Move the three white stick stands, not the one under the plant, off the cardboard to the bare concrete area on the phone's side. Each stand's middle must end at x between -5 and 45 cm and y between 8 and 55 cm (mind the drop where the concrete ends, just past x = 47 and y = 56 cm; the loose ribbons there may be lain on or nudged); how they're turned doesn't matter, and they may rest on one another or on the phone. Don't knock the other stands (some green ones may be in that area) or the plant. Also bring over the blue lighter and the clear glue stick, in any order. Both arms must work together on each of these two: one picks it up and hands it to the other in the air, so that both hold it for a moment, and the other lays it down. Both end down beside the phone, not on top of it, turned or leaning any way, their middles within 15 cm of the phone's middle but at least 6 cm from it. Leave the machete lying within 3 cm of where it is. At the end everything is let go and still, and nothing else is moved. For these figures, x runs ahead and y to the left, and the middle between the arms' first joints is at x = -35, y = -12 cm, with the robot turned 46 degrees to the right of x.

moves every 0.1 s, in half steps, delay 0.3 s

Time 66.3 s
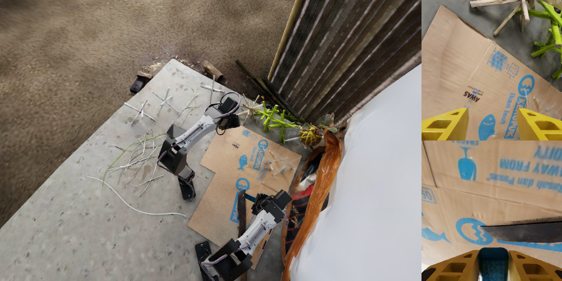C566 R563766286491593536458529414021 L536742378541586529590457499039

R516422533533472478490 L510496405495542486500
R513422535536470477490 L506494402495544486500
R513420535536468477490 L505496398494546486500
R512422532533472478490 L503496405494542486500
R511418534536470477490 L506494404494544486500
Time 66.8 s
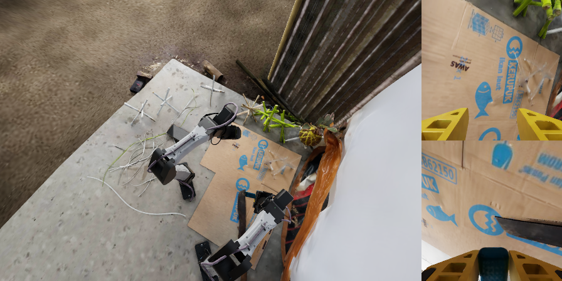C566 R563762290490589545477542412021 L537740361554582518584450479039

R511418536538468475490 L505496400494546486500
R510422532534472476490 L506498412495542488500
R509420534536468477490 L508496411495544486500
R509418536538466475490 L512494406494548486500
R510422532533472478490 L509498424492540490500
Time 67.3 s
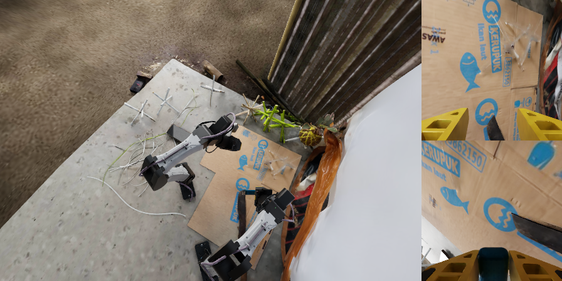C566 R563759295487583554496554416021 L537738345563578503573443462039

R509428529533472480490 L510494420493542488500
R509430529533470480490 L510496411493548488500
R508438525528478483490 L512492395494556484500
R509448519522486487490 L512490395493558481500
R509458511517492492490 L512492397493556481500
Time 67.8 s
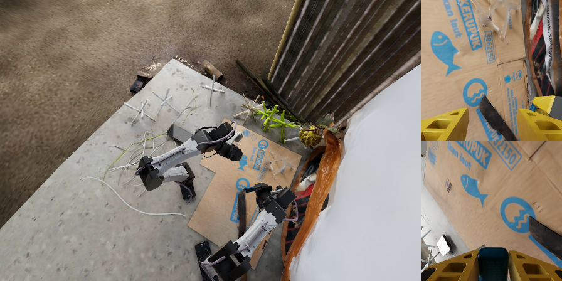C566 R563753299485577562516564424021 L539737332567574487558438447039

R509460511514496494490 L510494405492552483500
R512460510514496495490 L507496423493542488500
R512460510514498495490 L511506439494534492500
R511466507511498497490 L513516452493528496500
R503480503507500498490 L514524458494524500500
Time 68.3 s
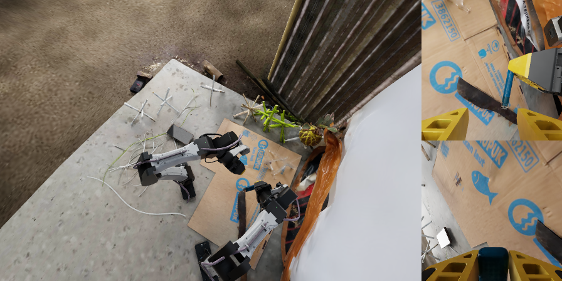C566 R563751301483574565524567430021 L542736315566567465534433434039

R501486502 L510526463494520500500
R500490500 L509520467494518500500
R500492500 L506520471494518500500
R500492500 L506520471494516500500
R501492498 L506518471494516500500
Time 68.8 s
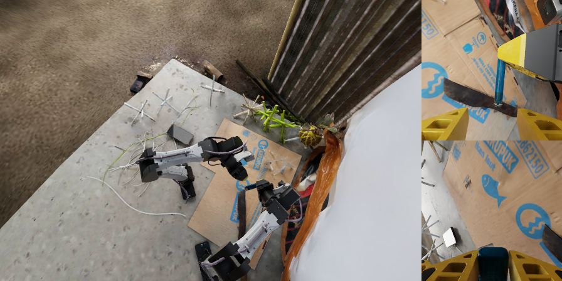C566 R564747302483571568526570433021 L545737309564565458523432431039

R501494498 L504518470493516502500
R501494498 L501516473493514502500
R501494498 L500512477496512501500
L497508481496512501500
L497508482496510501500
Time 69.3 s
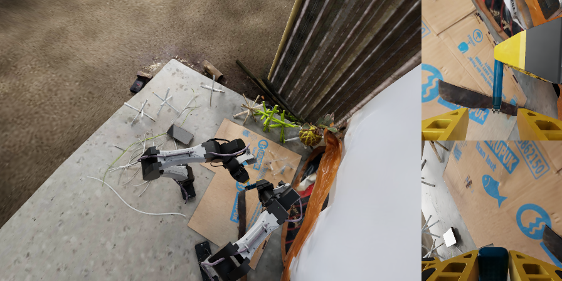C566 R564747302484571568526570433021 L547739306562564455520431430039

L496508484496510501500
L496508484496510501500
L497508487496508501500
L499506489496506501500
L500502494
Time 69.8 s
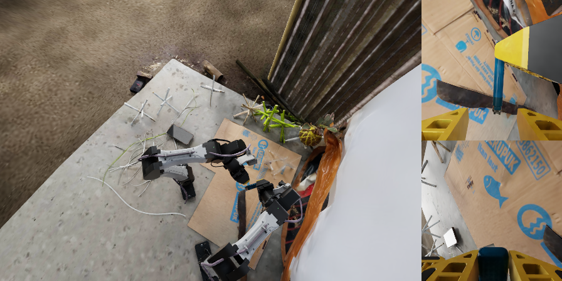C566 R564746302484571569527570434021 L547739305561564453519431430039

hold
hold
hold
hold
L513510491
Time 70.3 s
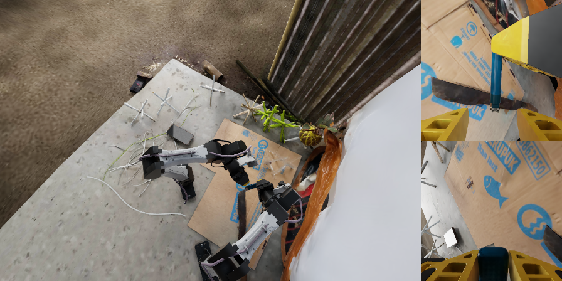C566 R564746302484571569526570434021 L547740304559563450517430431039

L524516482
L524522480
L520524489500492506500
L518522495500490506500
L515520498500490506500
L510516503500492506500
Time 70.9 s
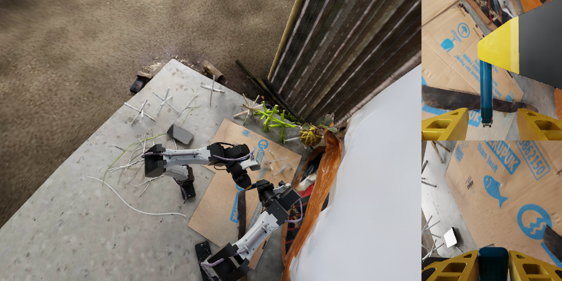C566 R564746302484571569526570434021 L550742300559561447512429430039

L510514503500492506500
L512512503501492504500
L513514499501492504500
L510516501503492505500
L508512502503492505500
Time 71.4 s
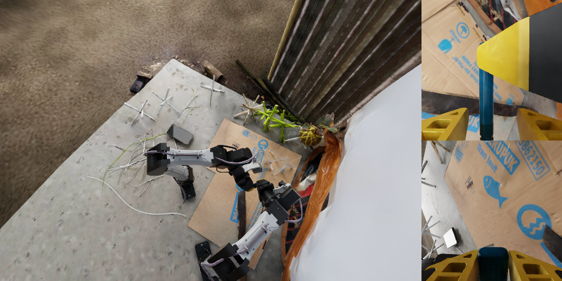C566 R564746302484571569526570434021 L553744298558562447513429431039

L504510507501492504500
L504506509501492502500
L504504509501492502500
L504504509501492502461
L504502509501492502461
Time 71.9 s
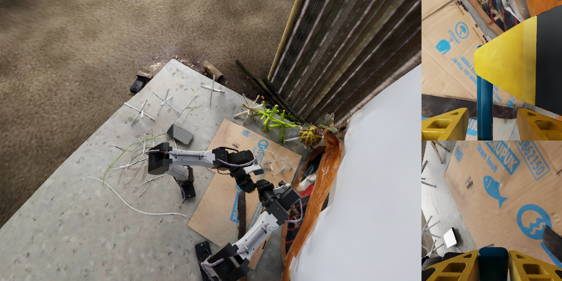C566 R564746302484571569526570434021 L554746296558562448513429431039

L502502507501494502485
L501498504499496502491
L503498505499496502491
L503498503499496502491
L503498505
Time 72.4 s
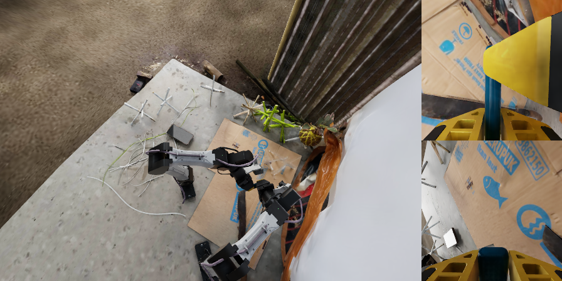C566 R564746302485571569526570434021 L554747297558563449515430430010

L501498502
L501496502
L501498502
L501496502
L501496502
L501498502
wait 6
R500502500499500502523
R500502500499500502523
R500502500500500500519
L502494494502508492491
L502494492502510492491
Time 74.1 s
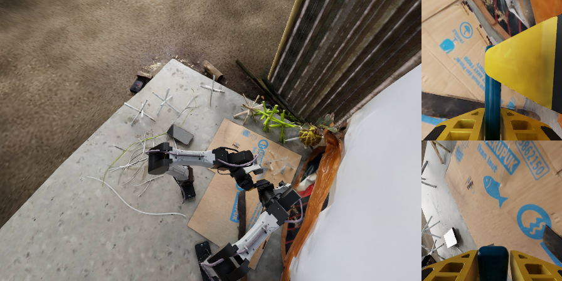C566 R564746302485571569526570434033 L554747297559564450519430432010

L500494494502510492491
R504482478 L500494494502510492491
R510462457498498499500 L500494494502508494491
R515452454 L500496494501506496491
R537458454498488479500
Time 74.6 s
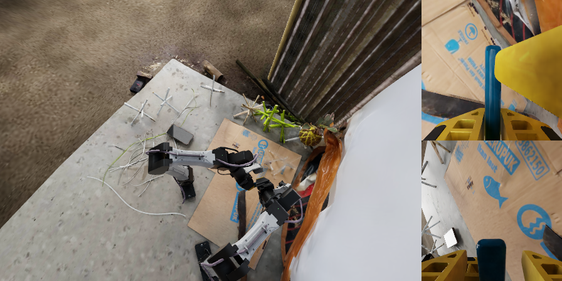C566 R564746302484571568526570433043 L554747298559565451520430432010

R543480448490480468500
R548504455483474462500 L482484520
R550530462480472461500 L465468538502496501491
R543540472479476469500 L462458541
R542548468478478473500 L469462552506488493491
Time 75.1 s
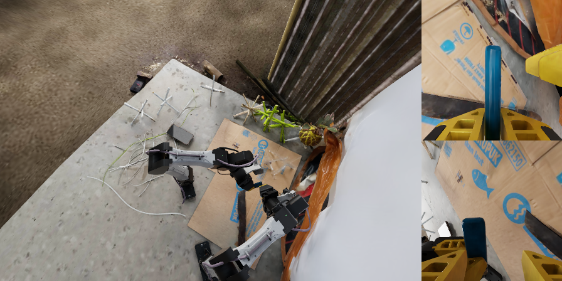C566 R566742292483575563526566429043 L554747297559564450516430430010

R543546466476478473500 L470482564511480499491
R541540470478478475500 L470500564512476503491
R542542468475476477500 L472510571515472504491
R544544467473476476500 L470520579516468509491
R540540467477478479500 L470528573514470510490
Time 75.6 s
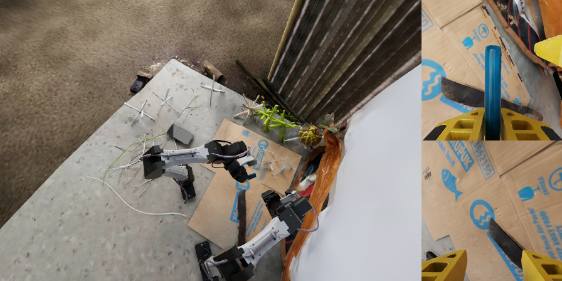C566 R573749286490586551548549427043 L547744307560567456525432431010

R541542466476476481500 L465538573515468514490
R543544464474474480500 L460546576514466518490
R540540469476476483500 L461548568514468518490
R538542467474474482500 L460550570513468520490
R541540466474472482500 L455550575513466522490
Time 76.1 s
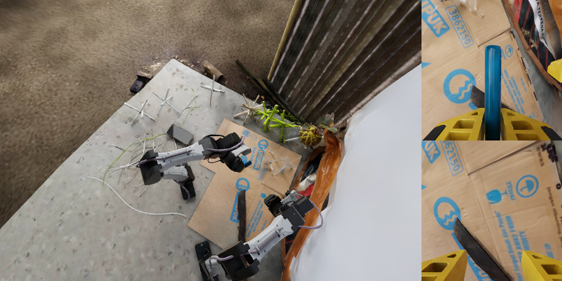C566 R579757280495593537562532428043 L544744321565571473539439431011

R540538469475474485500 L456548569511468520490
R540540467475474487500 L452554568511468522490
R543542466473472486500 L445558570510466524490
R538536469474474489500 L449554565510468524490
R540538467474474489500 L443554563510468525490
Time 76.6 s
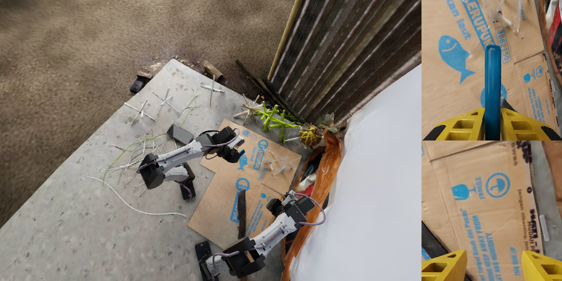C566 R584764275499597522574516435043 L539749335563577492557447437011

R541540466472472488500 L438558566509466527490
R538538467474474489500 L438558560507468527490
R538538467474474489500 L431560554505468526490
R540534467476474489500 L425558554507466527490
R537532471477478492500 L427554548505468526490
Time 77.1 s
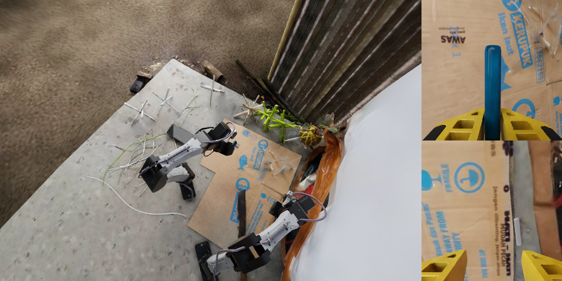C566 R589771270502600507584502446043 L532754348555583509573458446011

R529524479483484493500 L421554545505468526490
R520514487489490495500 L415556543505466528490
R517506492495494496500 L418556535503470528490
R512506493496496499500 L414554532503468528490
R512506495 L409556531502468530490
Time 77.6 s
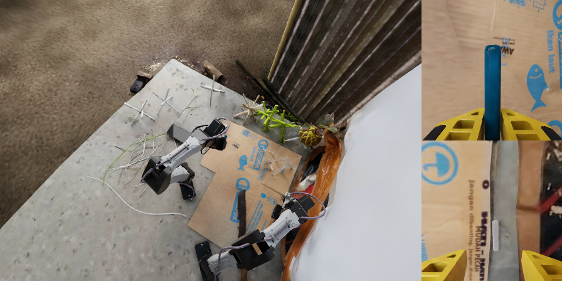C566 R593776266506600497590493457043 L521760359543588522586468460011

R512506495 L413554524503468528490
R509506496 L408554518500468529490
R505506495 L409552512500470529490
R502504499 L412550511499472527490
L429542503498478522490
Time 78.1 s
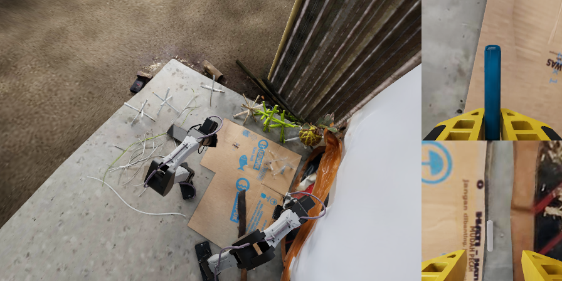C566 R594777266507600496591491458043 L508766366527591532595480476011

L438538499499480520490
L443536495497482520490
L446536493497484520490
L450534492495484517490
L453532491496486515490
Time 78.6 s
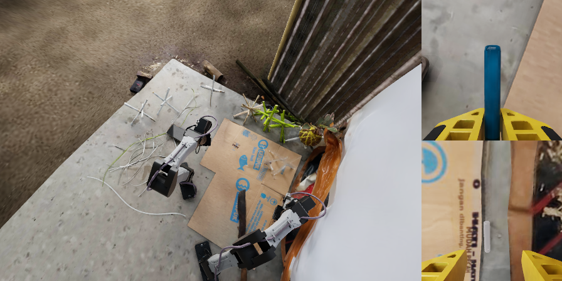C566 R595777265507600495591491459043 L497771370514592536599489489011

L455530490496488515490
L458530488496488515490
L460530489496488513490
L461530489494488513490
L466528487494490513490
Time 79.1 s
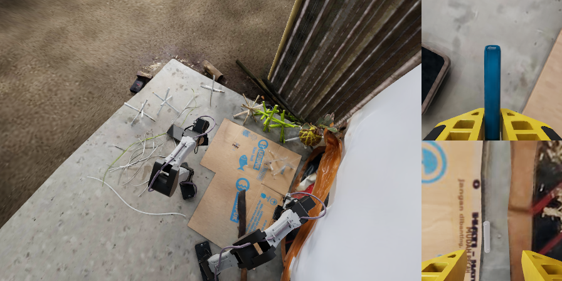C566 R595777265507600495591491459043 L492773371507593537600494495011

L473524486495492511490
L475522485495494509490
L475522485495494509490
L477522485495494509490
L480516488496494507490
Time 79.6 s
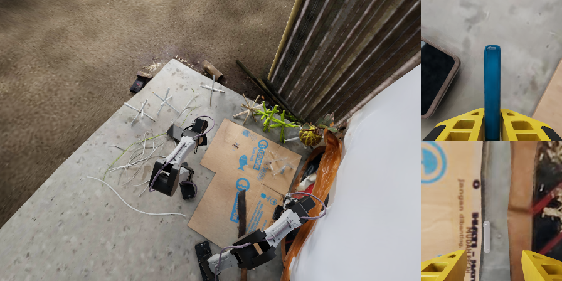C566 R595777265507600495591491459043 L490774371504593538600496498011

L487508494499496504490
L493504496
L497502497
hold
hold
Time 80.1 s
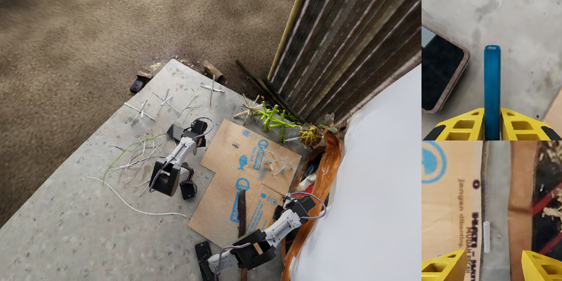C566 R595777265507600495591491459043 L487777370500593536600500500011

R503512497500500500494 L502518501
R504524493500500500494 L502534501
R501532490 L501542496
R492534483 L500538494
R484536481494500507500 L499532496
R480538482493500509500 L501526498
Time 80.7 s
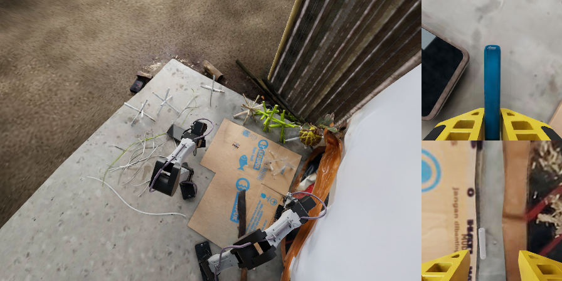C566 R597778266510599497590489458038 L487780370500593538600500500011

R478538482493500509500 L501526496
R478536482493500509500 L501522496
R478536482493500509500 L501516496
R478538482493500509500 L501510498
R478540482493500509500 L502506499
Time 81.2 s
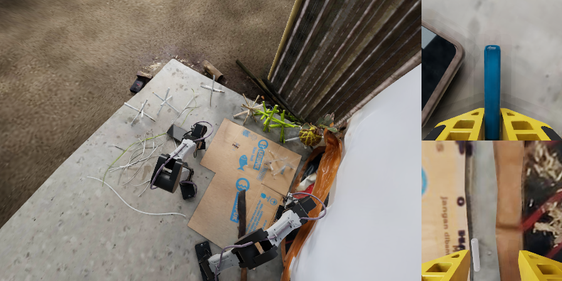C566 R598781266511599497590488458038 L487785370500593537600500500011

R476534481493500509500 L502504499
R476528481493500509500 L501504498
R478522482493500509500 L502504499
R480520482494500507500 L502504499
R480520482496500507500
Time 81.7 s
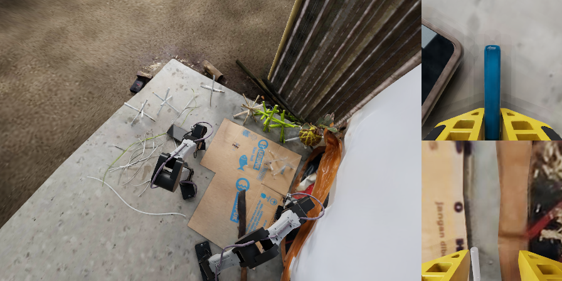C566 R598784266511599497590489458038 L487786370500593537600500500011

R480520482494500507500
R483514485496500507500
R492506492
R493504494
R493504496
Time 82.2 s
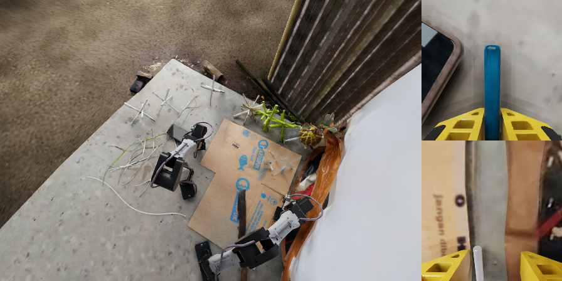C566 R597786265509599496590490458038 L487787369499593536600501500011

R493504496
R495504496
R495504496
R497504497
R497502497
R497504497
R497502497
R497502497
R497502497
R497502497
R497502497
R497502497
R497502497
R497502497498500499492 L500500500500500500522
R497502497498500499492 L500500500500500500522
R499502496 L500500500498500499517
R502502494
R502502494
R502502494
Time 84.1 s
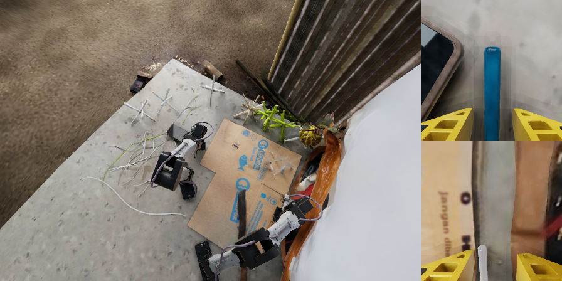C566 R596786265507600497590492458030 L487787370499593536600500501031

R502502494496500499494 L502478499
R502502494496500499494 L502462499
R502502492 L504454507
R504500493495500496495 L509444521512502495500
R504500493495500496495 L511444526514502495500
R507500491493500496500 L509448521511500497500
R507500491493500496500 L509452521511500497500
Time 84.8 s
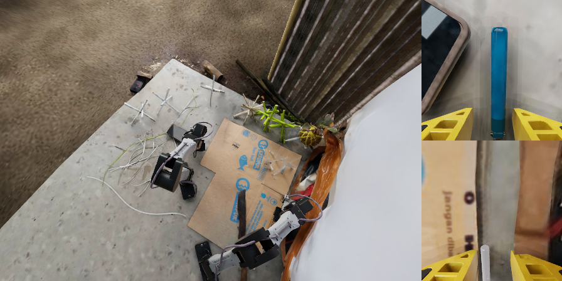C566 R595786265506600498591493458024 L486785366497595530600502501031

R507500491493500496500 L507454521511500497500
R507500491493500496500 L507456521511500497500
R507500491493500496500 L505462520511500497500
R507500491495500496500 L505470520511500497500
R507500491495500496500 L505472518511500497500
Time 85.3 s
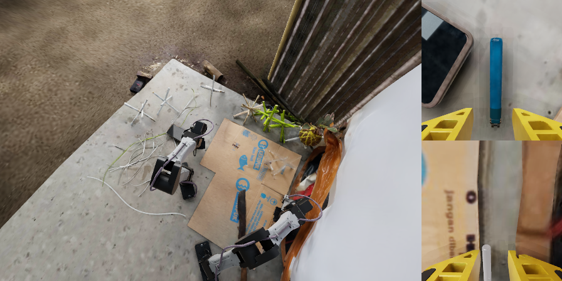C566 R595786265506600498591493458021 L486780367498595531600502501031

R506500493495500496500 L506474516511500497500
R506500493495500496500 L505474518511500497500
R506500493495502496494 L503474518509500496500
R506500493495502496494 L504478516509500498500
R506500493 L502488507
R507500496 L499496502
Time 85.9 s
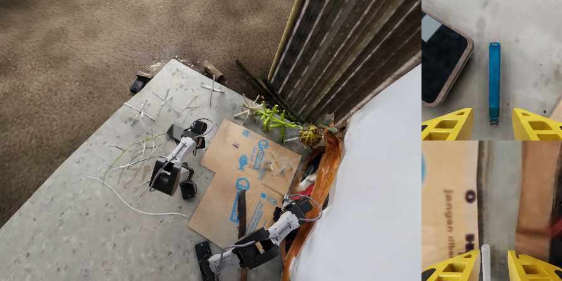C566 R595786265506600497591493458019 L487778368498594533600501501031

R506498500
R506496510
R505500514506500500500
R505506514
R505506514
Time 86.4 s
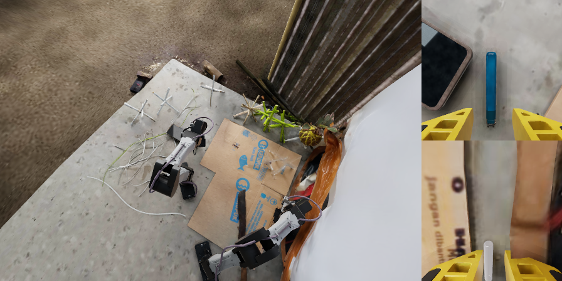C566 R595787262507599492590490458015 L487776370500593536600500501031

R503506511
R503506511
R503506511
R503506513
R503506511
R503506511
R503506511
R503506511
R504506509
R504506509
R504506509
R504506509
R504506509
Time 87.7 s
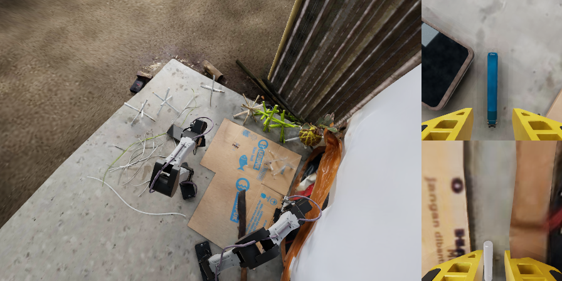C566 R595787263508599492590490458015 L487776370499593536600501501031

R502506509
R504506509
R504506509
R502506509
R502506509504500499484
R502506509504500499484
R496504505501500502495
R496504505501500502495
R496504505501500502495
R496488505 L524490496497508489500
R496472505 L548482490496516478500
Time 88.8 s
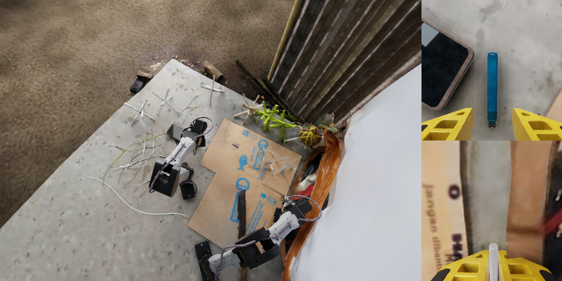C566 R596787263509599493590489458005 L487776370499593536600501501031

R489444511506502502495 L574472487495524465494
R484418520509504498495 L590466483495530459494
R497414524510504492495 L573472485493524465500
R497400532527512487495 L576470480492526462500
R493390542540520482495 L582468473492530461500
R480388542548526484495 L593462463491536456500
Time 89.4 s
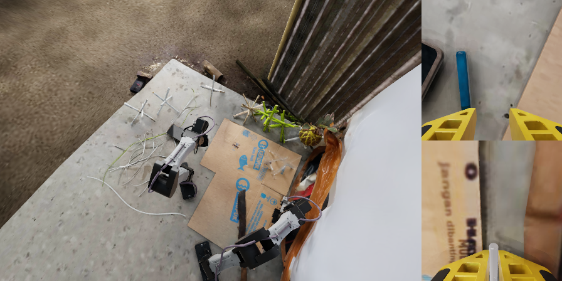C566 R592787262502600491590495457005 L495772369514593534599488492026

R470402535551530489495 L597458458490538454500
R463420535551530497495 L596456454490540452500
R459426534551530504495 L594456451490540452500
R463422537552528506495 L592454446490542452500
R462418541554524509495 L587454441490542452500
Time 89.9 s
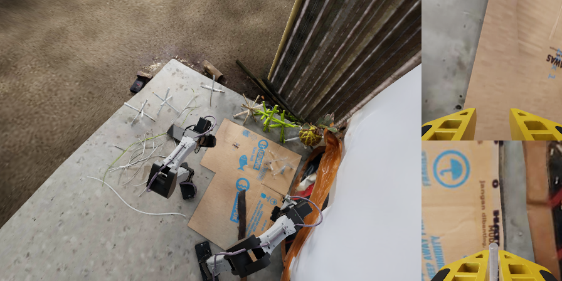C566 R589775268508599512584500446005 L509768364539589524591466477026

R462416548555520511495 L582454436488544453500
R460418549556516514495 L575456430488544455500
R458418553557512518495 L567458423485546456500
R457418552557508520495 L560462419485546456500
R457416557557504520495 L551464412483546458500
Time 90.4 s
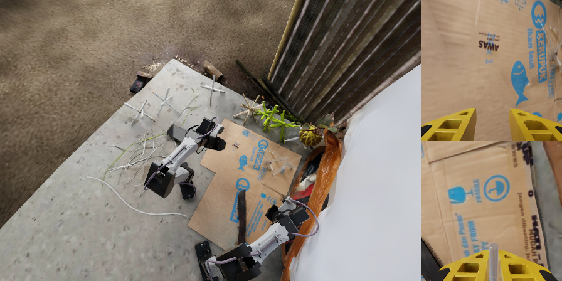C566 R582768275505592539574523437005 L524761356564576508572444459026

R455414556556502522495 L543470406480548459500
R454414556558500522495 L533476401479548463500
R452412555558498524495 L532476401479550463500
R448412554555498526495 L529476402479550465500
R446412554555496526495 L524478405476550468500
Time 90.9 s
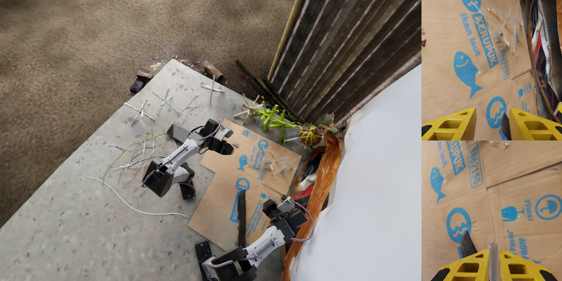C566 R576761285496575566566552445005 L535753345580558486544427447026

R442412552555496528495 L521484408473552472500
R436412553554494531495 L521488410472552474500
R435416548549494532495 L518488412474552474500
R437422541542492535495 L516486413473554476500
R448438523527494530495 L513490414472552482500
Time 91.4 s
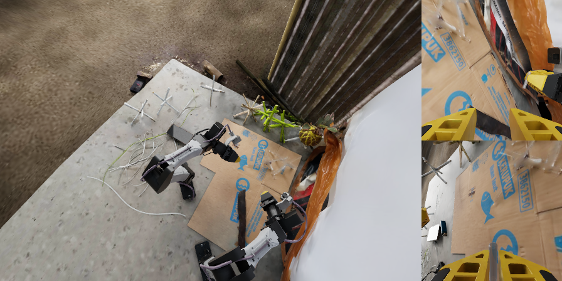C566 R572753295490547588558574466005 L543747331583538459511418444026

R461454508512494524495 L511490422475548485500
R473460501505496514495 L507486436478540488500
R481458501506496502495 L507490446481532493500
R483458502507496498495 L508490457485526496500
R483458502505496495495 L506492462486522498500
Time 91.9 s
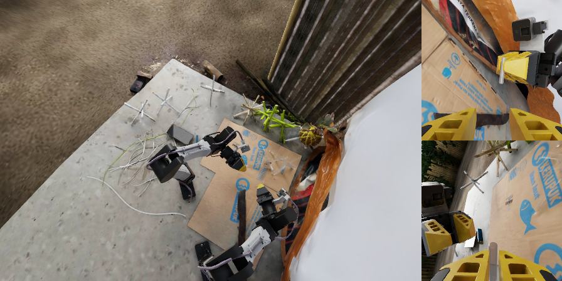C566 R566748302484527595546587483005 L548745319573524435484414451026

R487464503505496495495 L505492468487520501500
R491476502504498495495 L504490472490518499500
R498490501 L505490474492518500500
R502496501 L503494474492516498500
L505494474493516496500
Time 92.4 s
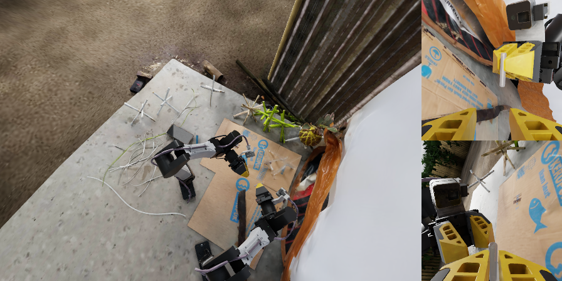C566 R564743302482525595545588486005 L551745311563518425475413458026

L500494479492514498500
L496496484491512502500
L497494489492510500500
L497492489493510496500
L495494488492508498500
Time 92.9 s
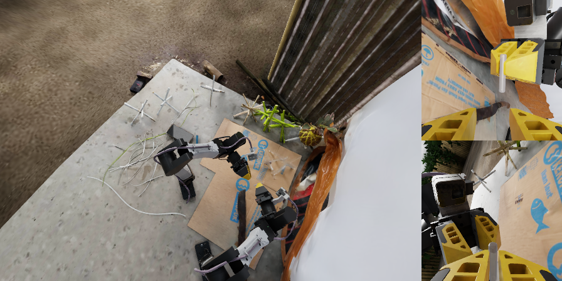C566 R563743302482524595545588486005 L553745308559518421473412460026

L495494488492508498500
L492496490494506500500
L493500494493504502500
L497502497
L497504497
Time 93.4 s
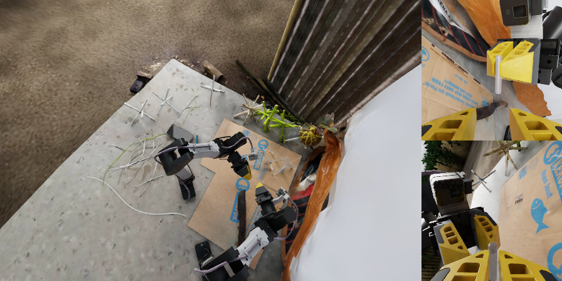C566 R563743302482524595545588486005 L553744308557516420470413462026

L498504499
L496506499
L498506499
L498506499
L498506499
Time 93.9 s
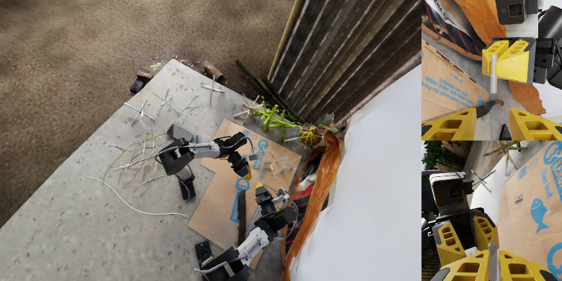C566 R563743302482524595545588486005 L553743307556514418470412464026

L498506499
L498504499
hold
hold
hold
hold
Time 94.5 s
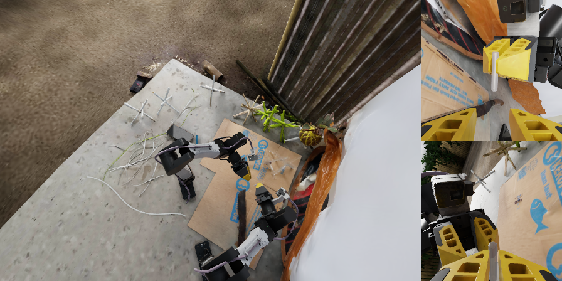C566 R563743302482525595546588486005 L552744307556514418471411465026

L510502486502500499500
L517502476503500497500
L518504472499500502500
L518510478497496512500
L517512482496496513500
L518514486497494512500
L514512494498494508500
